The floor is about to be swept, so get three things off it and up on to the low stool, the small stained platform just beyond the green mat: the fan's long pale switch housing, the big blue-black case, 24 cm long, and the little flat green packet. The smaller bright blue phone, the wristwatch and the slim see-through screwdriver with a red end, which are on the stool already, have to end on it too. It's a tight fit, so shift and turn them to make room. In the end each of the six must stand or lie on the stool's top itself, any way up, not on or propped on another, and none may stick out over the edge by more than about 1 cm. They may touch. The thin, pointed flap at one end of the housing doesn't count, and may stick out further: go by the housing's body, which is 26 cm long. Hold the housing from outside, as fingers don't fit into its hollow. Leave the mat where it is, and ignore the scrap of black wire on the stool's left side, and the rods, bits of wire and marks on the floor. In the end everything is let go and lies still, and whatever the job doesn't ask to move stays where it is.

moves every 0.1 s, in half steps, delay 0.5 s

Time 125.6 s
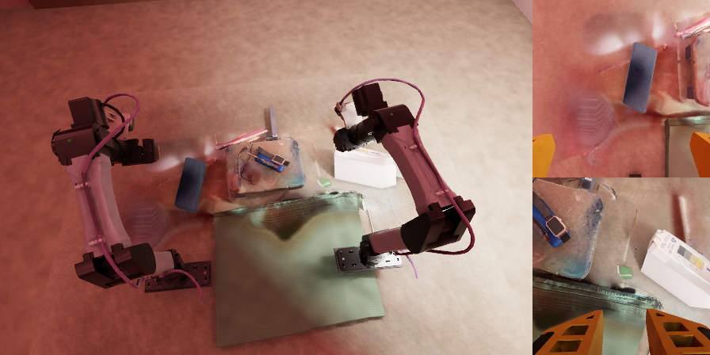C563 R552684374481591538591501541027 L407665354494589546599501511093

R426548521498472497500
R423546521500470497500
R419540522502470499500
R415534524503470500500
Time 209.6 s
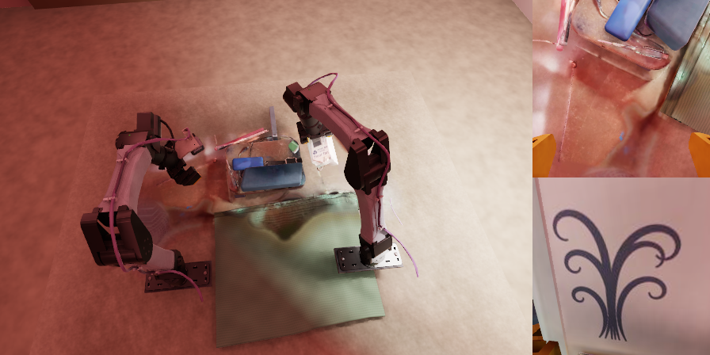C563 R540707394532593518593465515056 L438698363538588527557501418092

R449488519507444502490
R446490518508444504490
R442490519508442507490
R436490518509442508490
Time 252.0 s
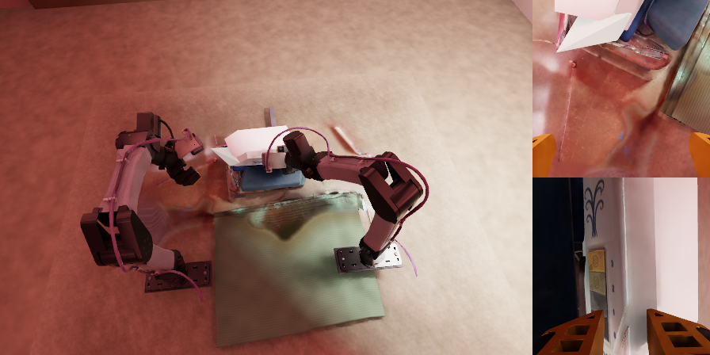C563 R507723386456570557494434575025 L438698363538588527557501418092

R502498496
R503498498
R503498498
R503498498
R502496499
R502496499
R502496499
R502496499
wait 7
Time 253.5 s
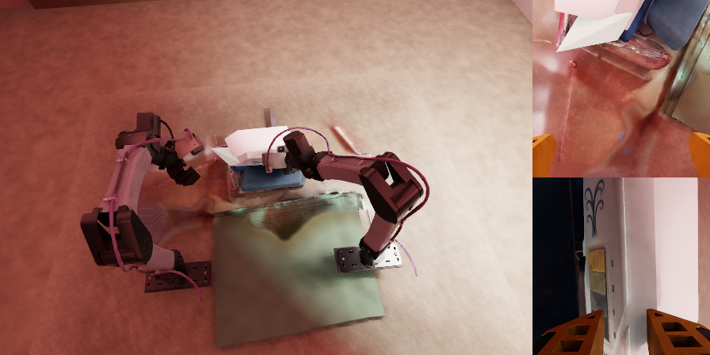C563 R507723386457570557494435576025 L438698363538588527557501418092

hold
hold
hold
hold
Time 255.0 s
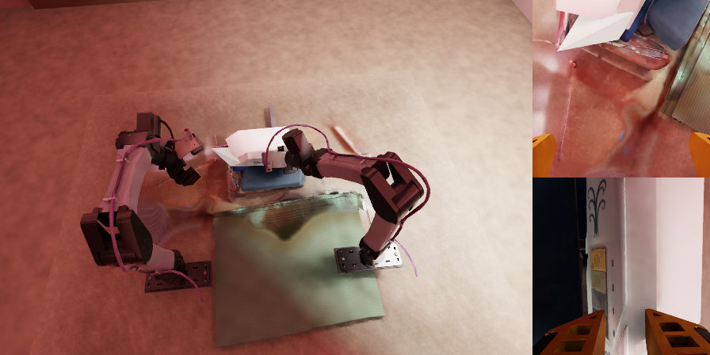C563 R508722385460575553492439579021 L438698363538588527557501418092

R485496516474500502500
R487502512471500502500
R488502514470500503500
R488500511468502504500
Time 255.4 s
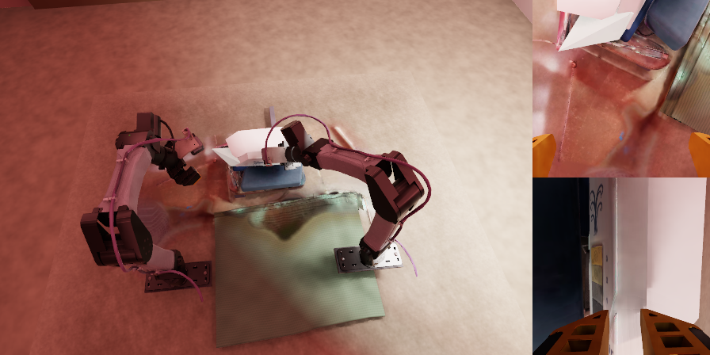C563 R508717385462581545490448585018 L438698363538588527557501418092

R488498511468502504500
R490500510466502505500
R490502510466502505500
R492506509466502505500
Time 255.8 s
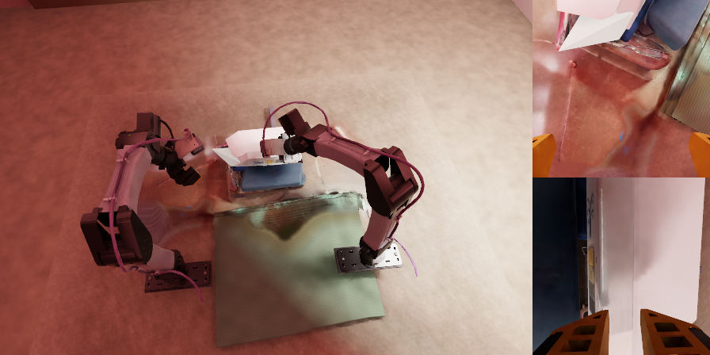C563 R508715386464587535489459591018 L438698363538588527557501418092

R490508507466500505500
R489510506466500505500
R490510507468500504500
R490512507468500504500
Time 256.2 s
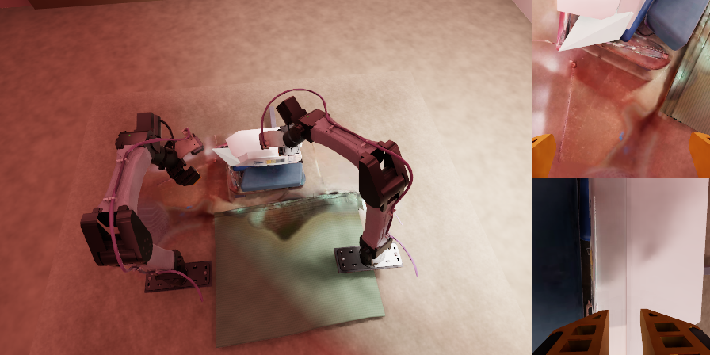C563 R508711387465591522490473596018 L438698363538588527557501418092

R492514509471500505500
R492516509471500505500
R492518506474500505500
R490518507479500506500
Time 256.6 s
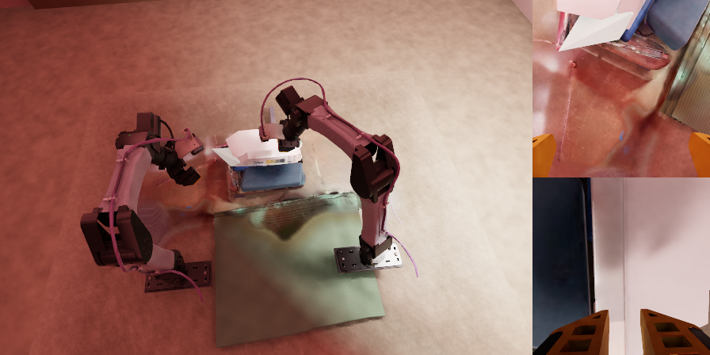C563 R507709389466593510490486599018 L438698363538588527557501418092

R492520506482498506500
R490520507485498506500
R490520510490498507500
R490522510492498506500
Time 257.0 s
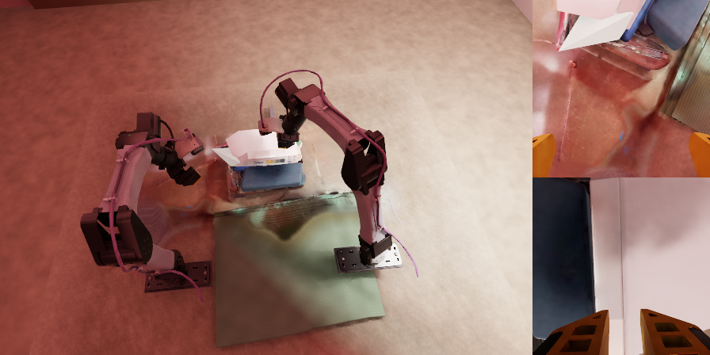C563 R507708390466594499492498600018 L438698363538588527557501418092

R488522511495498506500
R486522515496498508500
R490520513498498507500
R491510512
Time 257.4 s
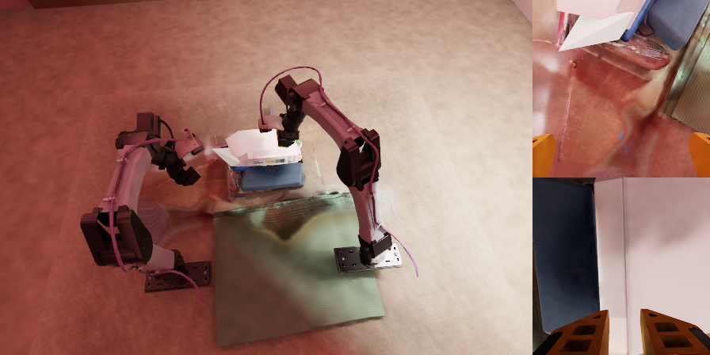C563 R508708389467594493492504600018 L438698363538588527557501418092

R491500512504500505500
R491496512506500505500
R493496510505500504500
R496498505
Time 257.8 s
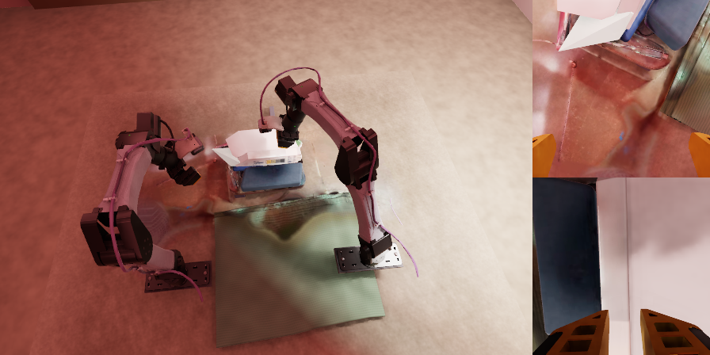C563 R507711389466594489492508599018 L438698363538588527557501418092

hold
hold
hold
hold
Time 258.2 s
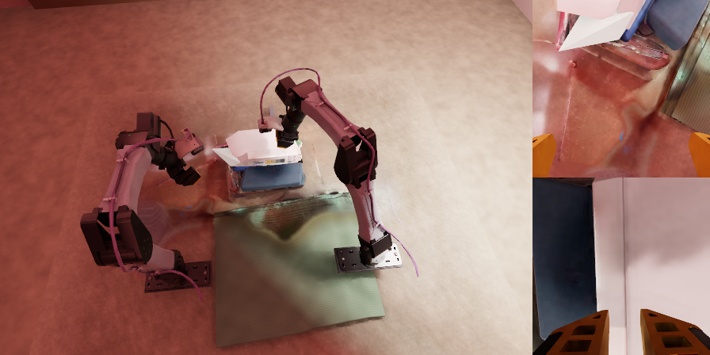C563 R506711390464593490491507599018 L438698363538588527557501418092

hold
R519496495500504500540 L520504500500504503500
R540494493500508500540 L540512500498506504500
R564490489501514502540 L563520497497510510500
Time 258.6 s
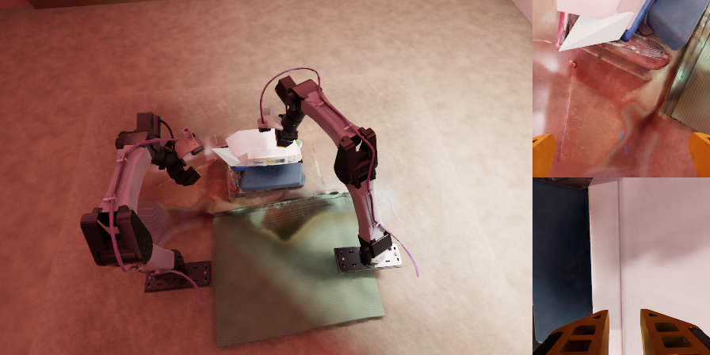C563 R506711391464593491491506599018 L438698363538588527557501418092

R580470490506518505527 L576528498497510512500
R581452494512522509518 L577534502496510515500
R578448496514524512505 L573536507498508517500
R575458493511526512500 L572540513499508521500
R576468490510528510500 L574542514498510524500
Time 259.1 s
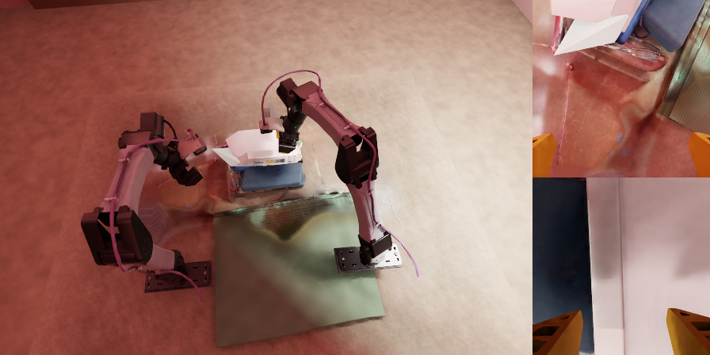C563 R511715390465593489494510599066 L443698362538589525553501415092

R576472490509530508500 L575538519501510524500
R576470490509530508500 L575528523504510522500
R574468492510530510500 L577520529509512521500
R574468489510528510500 L579520528511512522500
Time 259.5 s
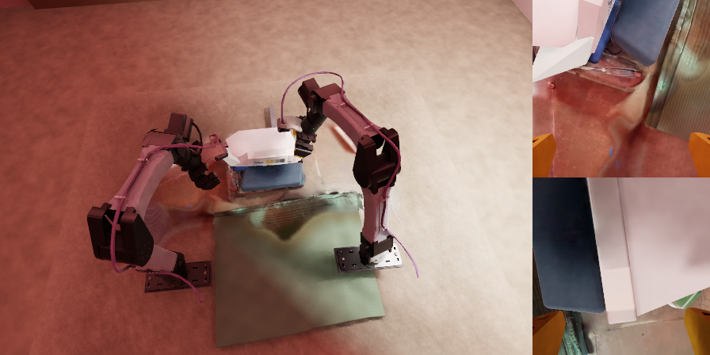C563 R525710389462592497506506600083 L457702359535592519543502410092

R569472488509526508500 L579524525511514522500
R562474488508522507500 L580526522510512523500
R550478487505518506500 L579526525510512520500
R543482487505514506500 L578526524510512520500
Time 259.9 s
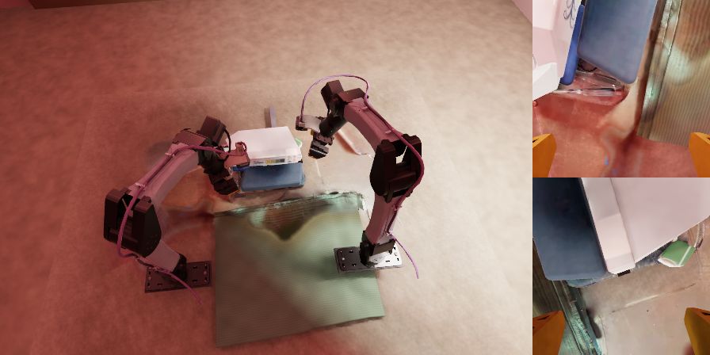C563 R538708388459591505520504598083 L470708357526596512532503405092

R536484485504512505500 L569526518509510518500
R531484484504508505500 L562524516507508520500
R524484485505506504500 L552524513508504517500
R519486485504504502500 L546524511506504515500
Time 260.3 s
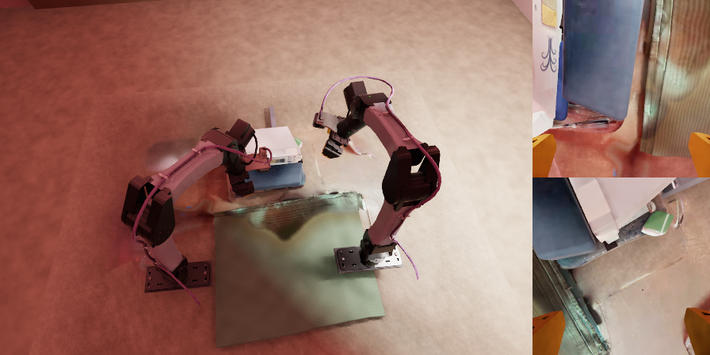C563 R549705387458590513532502595083 L484712358519598511520507402092

R511488484 L535528506504502515500
R505490486 L529528508502500513500
R502490486 L517524510504498512500
R502490486 L512526509503498510500
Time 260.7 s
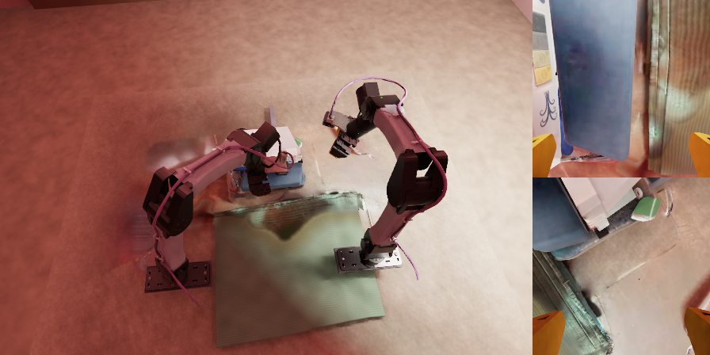C563 R555704387457589516538502592083 L496715360515598513512512401092

R502490486 L510526507503498510500
R502490486 L510524507503498508500
R499490488 L509526508503498508500
R500494493 L506526508504498505500
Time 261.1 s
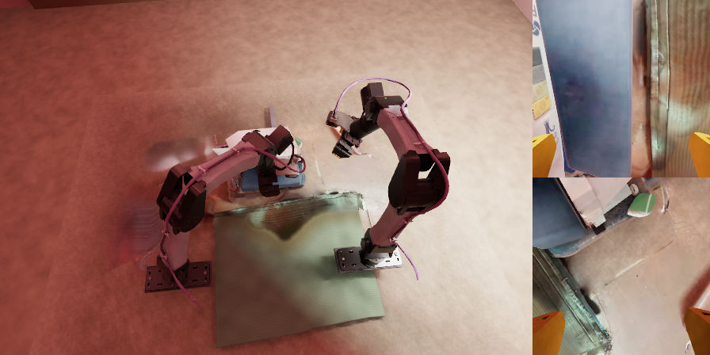C563 R556704387458589517539501592083 L502718359512598514509513401092

R499500496 L504528509504498505500
R500504497 L503532508503498508500
L503538508503498508500
L500538507503498508500
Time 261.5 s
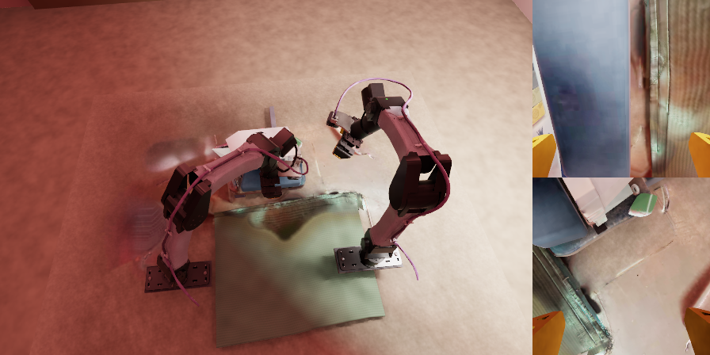C563 R557702386457589518539500592083 L503720359510599513508512401092

L501536504502498506500
L498532504502498506500
L498530504502498506500
L499528506502498506500
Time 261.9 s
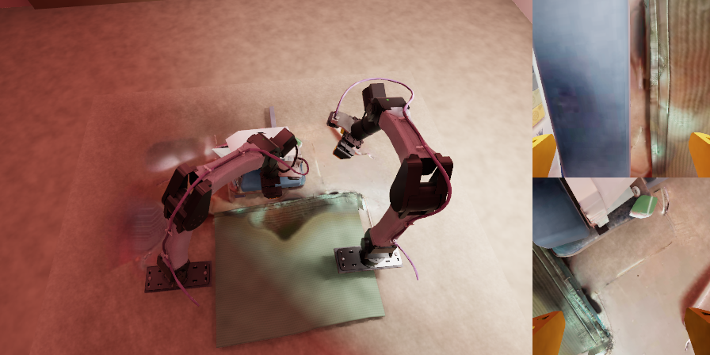C563 R557702385457588518539500592083 L503720359510599513508513401092

L499526506502498506500
L500524503502498506500
L498518501
L500508500
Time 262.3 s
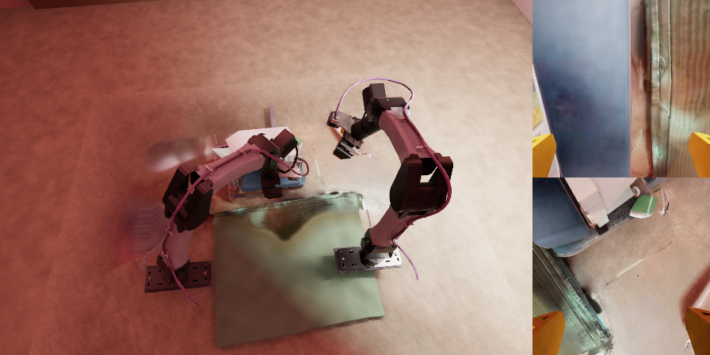C563 R557702385457588518539500592083 L503722359510599514508513401092

hold
hold
hold
hold
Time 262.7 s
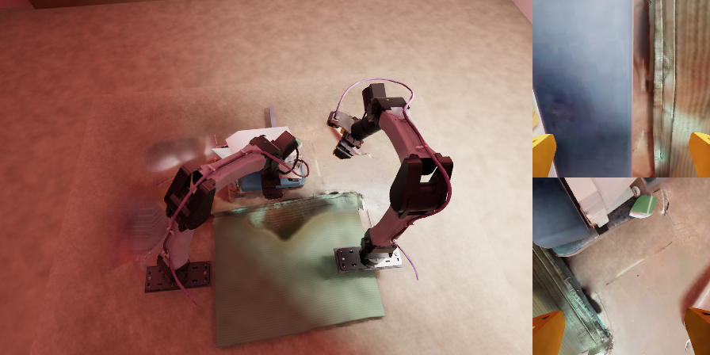C563 R557702385457588518539500592083 L503725360508599514508514401092

L500508500
L500516500
L500522500
L500524500
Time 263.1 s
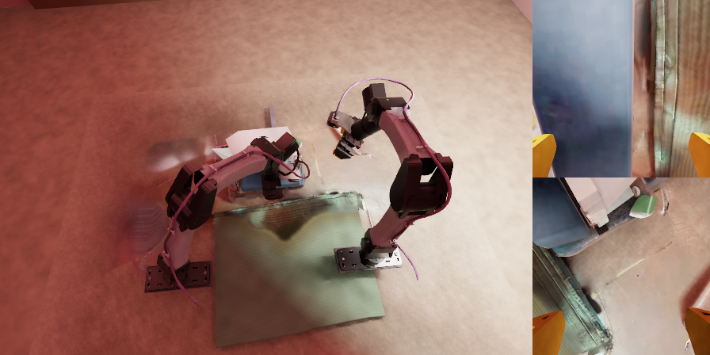C563 R557702385457588518539500592083 L503725360507599515509514401092

L501522502
L501518502
L501516502
L500516500
L500514497
L501512494
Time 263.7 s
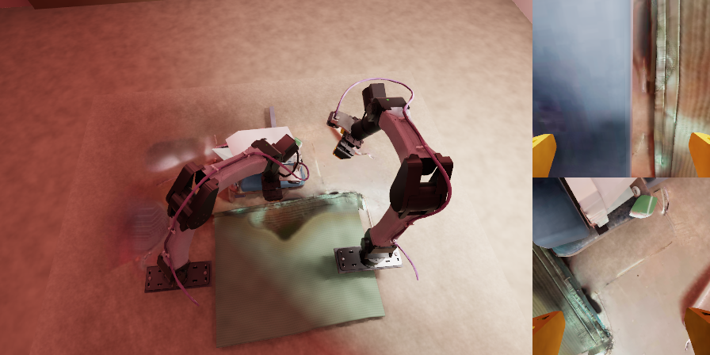C563 R557702385457588518539500592083 L503728360507599515509514401092

L502510489
L502510483
L502508476
L503506470
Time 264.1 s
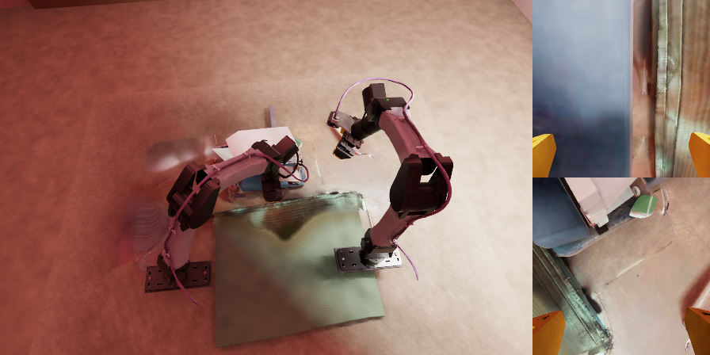C563 R557702385457588518539500592083 L503729360507599515509515401092

L502506466493502498500
L503504460490502497500
L504504459488504497500
L505502456488504497500
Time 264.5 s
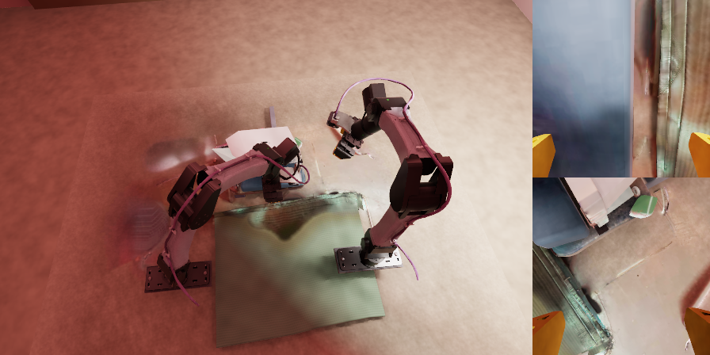C563 R557702385457588518539500592083 L503730360506598518509518402092

L503494458485504496500
L501486459485504496500
L502474463485506496500
L502464466485506496500
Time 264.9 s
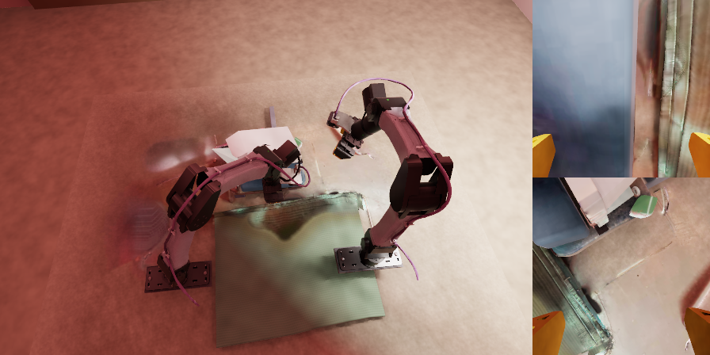C563 R557702385457588518539500592083 L503730360505597522510521403092

L500458480485506496500
L500456493485506496500
L499460498489506496500
L500470510492506496500
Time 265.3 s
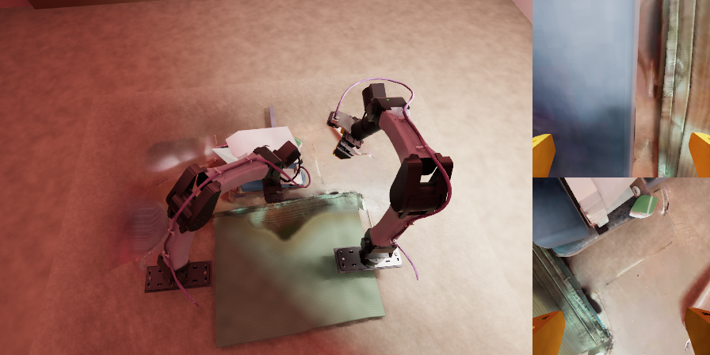C563 R557702385457588518539500592083 L503731360505597522511522403092

L495484514490504497500
L493486518492504499500
L496488515493504498500
L497492512493506498500
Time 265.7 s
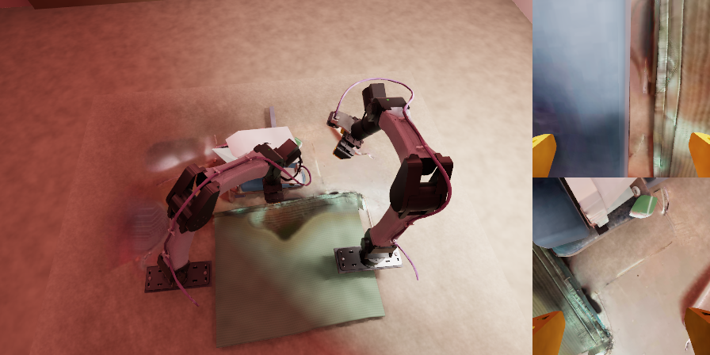C563 R557702385457588518539500592083 L504727359506598519510519402092

L498494511493506498500
L500494513495504496500
L500494510495504496500
L502492506494504495500
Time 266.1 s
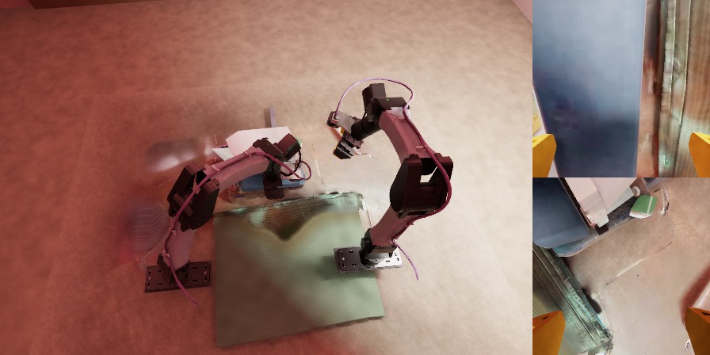C563 R557702385457588518539500592083 L503726362505598518510518402092

L504490505494504495500
L504488505495504494500
L502486503496504495500
L502486503496504495500
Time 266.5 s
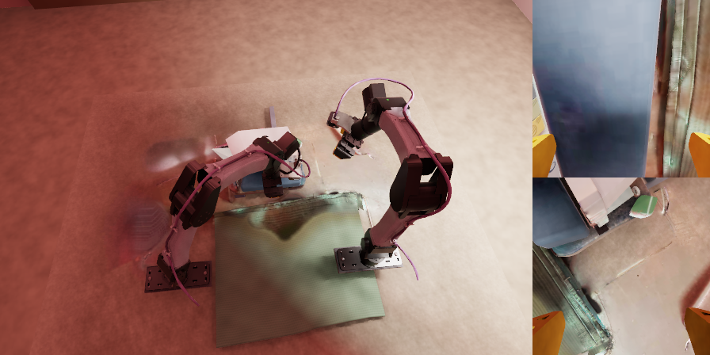C563 R557702385457588518539500592083 L503727364505598518510517402092

L502486503496504495500
L502488503496504495500
L502492499
L499496496
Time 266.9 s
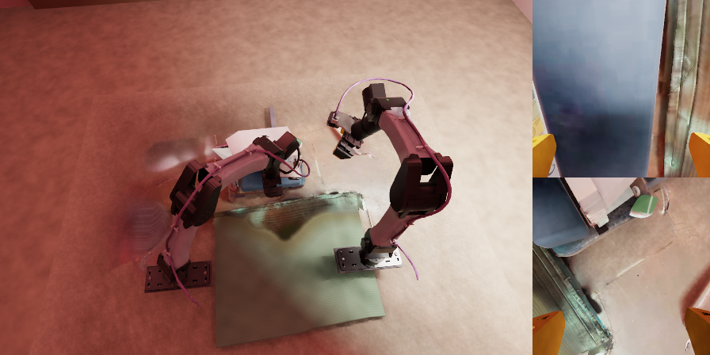C563 R557702385457588518539500592083 L503728364505598517510517402092

L499498496
hold
hold
hold
